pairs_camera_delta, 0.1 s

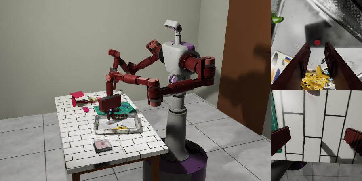R -205 -28 2260, -16 95 28, -35 -32 88, 92. L -178 193 1805, 0 94 33, 77 -21 60, 23. Camera 847, 0 -94 -34

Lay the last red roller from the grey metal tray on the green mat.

R: position x=+0 y=+0 z=+0 grip=+1 | L: position x=+2 y=+19 z=+6 rotation rx=-0.2 ry=-0.5 rz=+0.1 grip=-1
